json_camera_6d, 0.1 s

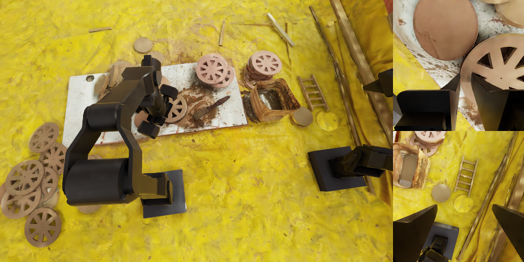R 512 -136 457, -11 3 99, 93 -36 11, 86. L -122 -45 614, 2 31 95, 38 -88 28, 13. Camera 609, -1 -30 -95
{"right": {"position": [0.512, -0.136, 0.457], "rotation": [-0.364, -0.931, -0.007, 0.925, -0.362, 0.110], "gripper": 0.086}, "left": {"position": [-0.122, -0.045, 0.614], "rotation": [-0.923, -0.361, 0.133, 0.384, -0.881, 0.277], "gripper": 0.013}}

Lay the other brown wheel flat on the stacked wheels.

{"right": {"position": [0.512, -0.136, 0.457], "rotation": [-0.364, -0.931, -0.007, 0.925, -0.362, 0.110], "gripper": 0.086}, "left": {"position": [-0.123, -0.045, 0.616], "rotation": [-0.925, -0.356, 0.132, 0.379, -0.884, 0.274], "gripper": 0.000}}
